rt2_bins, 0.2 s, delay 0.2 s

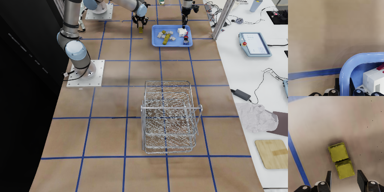R 395 90 49, 1 -2 -100, 96 -28 1, 44. L 775 122 20, -1 -26 -96, -2 -96 26, 16. Camera 430 -1127 988, 0 49 -87, 100 0 -1

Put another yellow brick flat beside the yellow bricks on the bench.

0 131 126 128 128 128 127 124 128 128 128 128 128 128 254
